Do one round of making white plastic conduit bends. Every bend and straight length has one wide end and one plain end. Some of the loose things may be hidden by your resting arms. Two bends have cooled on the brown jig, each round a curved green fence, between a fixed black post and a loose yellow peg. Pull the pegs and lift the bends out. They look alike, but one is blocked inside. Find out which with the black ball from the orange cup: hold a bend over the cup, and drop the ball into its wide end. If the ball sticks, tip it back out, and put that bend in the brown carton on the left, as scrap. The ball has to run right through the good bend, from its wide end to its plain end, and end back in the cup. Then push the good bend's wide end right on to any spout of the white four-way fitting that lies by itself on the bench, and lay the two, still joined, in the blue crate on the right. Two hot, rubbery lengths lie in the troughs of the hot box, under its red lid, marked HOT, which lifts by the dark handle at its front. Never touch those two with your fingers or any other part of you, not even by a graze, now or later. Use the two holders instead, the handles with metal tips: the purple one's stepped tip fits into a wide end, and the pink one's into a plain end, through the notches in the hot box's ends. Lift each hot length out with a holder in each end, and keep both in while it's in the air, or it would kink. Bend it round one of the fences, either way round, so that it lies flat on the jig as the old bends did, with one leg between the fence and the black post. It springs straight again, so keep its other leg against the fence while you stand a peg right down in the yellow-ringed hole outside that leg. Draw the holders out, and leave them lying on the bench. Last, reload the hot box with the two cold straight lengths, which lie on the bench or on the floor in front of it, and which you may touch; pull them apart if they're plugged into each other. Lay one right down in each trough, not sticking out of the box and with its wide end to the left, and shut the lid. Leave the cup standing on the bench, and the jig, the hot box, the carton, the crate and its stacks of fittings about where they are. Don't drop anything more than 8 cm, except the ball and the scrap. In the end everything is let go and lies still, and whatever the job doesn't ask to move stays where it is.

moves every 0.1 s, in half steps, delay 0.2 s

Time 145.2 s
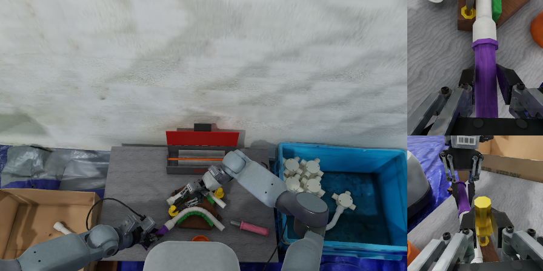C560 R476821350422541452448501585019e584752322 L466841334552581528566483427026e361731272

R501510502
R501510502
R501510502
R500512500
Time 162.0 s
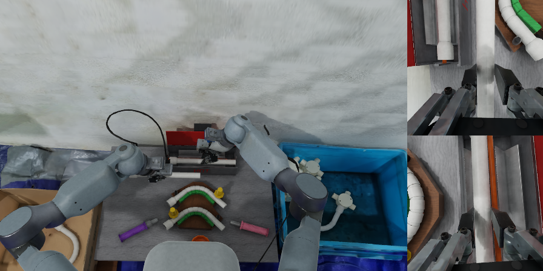C560 R504831406460591500502501600022e579739331 L469818387531593522497524403022e381741307

R499508498500498500509
R500502500500500500506
hold
hold
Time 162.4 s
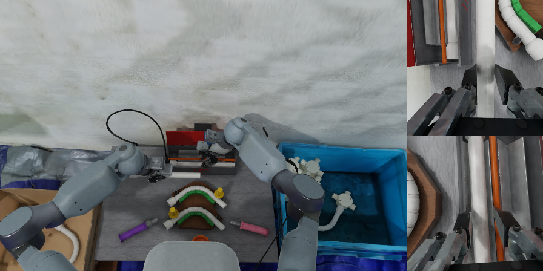C560 R504834406460591499501501600029e578740331 L469818387531593522497524403022e381741307

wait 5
R499478498 L494478479495518504490
R500454500 L488456460491534508490
R500432503 L511438478494542518490
R501424504 L541436487497548528490
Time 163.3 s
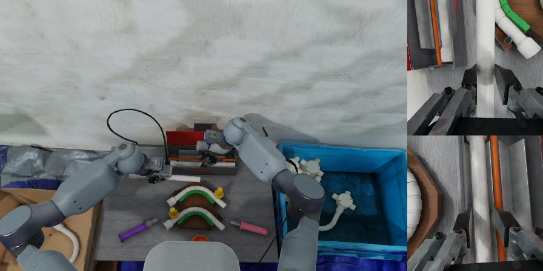C560 R503832405460592499501502600029e579739331 L469816383531594516488520403022e382739309

R520400502501500502516 L576462531504528520490
R541378503501500502516 L584496571512504511490
R558366507501500502511 L577526585513488500490e575500555
R558368504 L572532588512480493490e566512539
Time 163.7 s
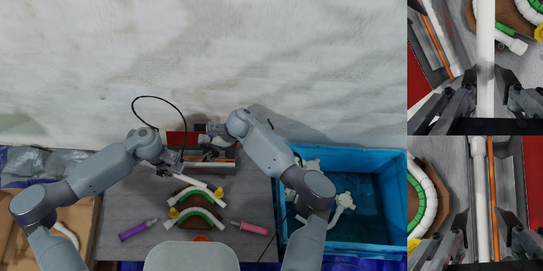C560 R506816405460592499501502600038e585732331 L480807384520597510463517408022e391732321

R581390504 L560538593514476489490
R601412503 L565542592515474483490
R595464503 L559548588512472480490
R575504503 L558546587511472478490
